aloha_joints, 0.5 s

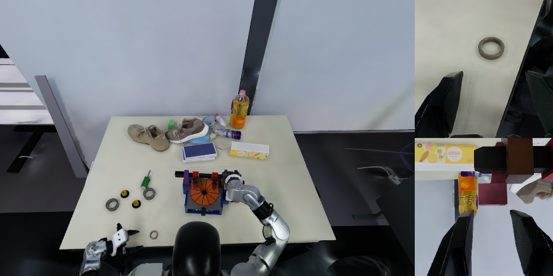R joints -84 -55 42 -1 -59 -40 66, 412 -107 214, 83 2 -56, -3 100 0, 32. L joints 26 59 17 9 -36 -21 -73, 157 255 37, 45 -74 -49, -86 -51 -1, 58. Camera -84 -17 987, 66 2 -75, 7 -100 3
[0.456, 1.021, 0.303, 0.158, -0.631, -0.361, -1.281, 0.69, -1.463, -0.967, 0.740, -0.022, -1.032, -0.693, 1.159, 0.38]

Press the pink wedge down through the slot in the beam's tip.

[0.456, 1.021, 0.303, 0.158, -0.631, -0.361, -1.281, 0.67, -1.502, -0.963, 0.740, 0.013, -0.989, -0.717, 1.178, 0.00]
